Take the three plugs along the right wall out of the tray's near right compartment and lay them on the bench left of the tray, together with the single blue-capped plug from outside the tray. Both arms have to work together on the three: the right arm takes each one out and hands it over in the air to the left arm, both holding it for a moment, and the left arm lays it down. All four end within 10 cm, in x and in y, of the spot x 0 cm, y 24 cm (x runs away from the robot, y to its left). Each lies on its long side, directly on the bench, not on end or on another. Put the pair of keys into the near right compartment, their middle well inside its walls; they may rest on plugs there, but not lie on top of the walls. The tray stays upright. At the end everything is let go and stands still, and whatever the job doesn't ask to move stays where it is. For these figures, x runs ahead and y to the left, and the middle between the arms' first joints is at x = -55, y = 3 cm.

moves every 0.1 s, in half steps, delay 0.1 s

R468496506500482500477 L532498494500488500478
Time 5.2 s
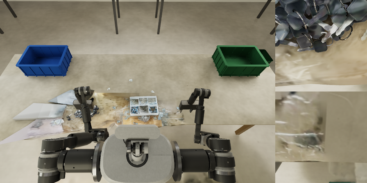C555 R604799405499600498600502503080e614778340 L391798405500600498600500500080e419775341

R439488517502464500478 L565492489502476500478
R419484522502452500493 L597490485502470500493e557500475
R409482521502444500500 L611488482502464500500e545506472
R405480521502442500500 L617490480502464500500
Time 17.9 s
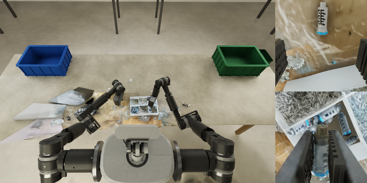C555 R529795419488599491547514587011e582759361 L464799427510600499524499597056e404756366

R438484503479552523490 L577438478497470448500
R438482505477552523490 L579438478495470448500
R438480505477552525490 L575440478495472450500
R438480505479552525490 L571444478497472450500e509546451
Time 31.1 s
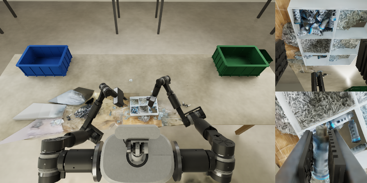C555 R527794417482597486542521588011e590755365 L478780417554584506492498600056e408771351

R446484509479554517490 L559474509499490476500e506506492
R446484509479552519490 L551486509499492480500
R446484509479552519490 L544500508499494486500
R446484511479554517490 L542510502500496492500
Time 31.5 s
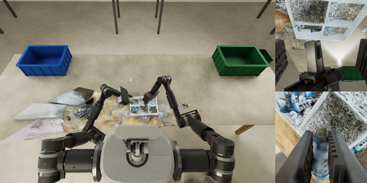C555 R516791419462591482570540559011e581757362 L490775420567573511484500599056e411772348

R450486509481550517490 L534514500e492502500
R452486506483544515490 L524520499e480500507
R464490504487534511490 L510520503
R474492501491524511490 L510512501
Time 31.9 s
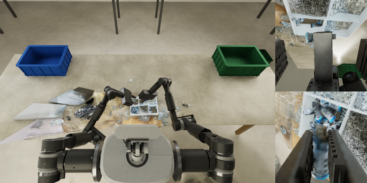C555 R506788422447584487580554524011e574760358 L497778420569571512483500598056e412773347

R486498501494512506490 L506506500
R496502498 Le488498505
Re508498504 Le488498505
hold
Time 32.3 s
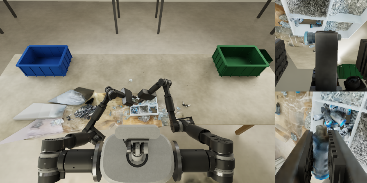C555 R503787422443581489580558516011e572761356 L498779420569571512482501598056e411773348

hold
hold
hold
L512512501
L524524505
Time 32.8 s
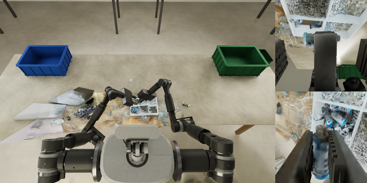C555 R503787422443581489580558516011e572761356 L498780420569571512482500598056e411773348

L524528503
L524524501500500498500
L518518499e486500505
L512514497e480496509
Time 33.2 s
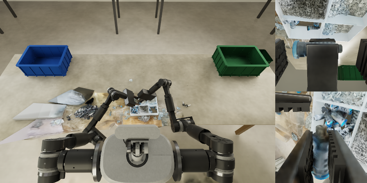C555 R503787422443581489580558516011e572761356 L503785421570570512482501598056e413773347

L500510502
L500502500
L500500500500500500475
L500500500500500500475
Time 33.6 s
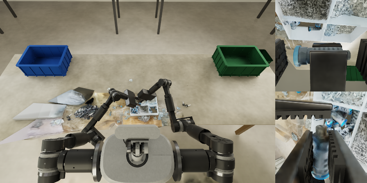C555 R503787422443581489580558516011e572761356 L504786421570571512482501598049e411773348

L500500500500500500490
L500500500500500500492
L500502500500500500493
L500500500500500500492
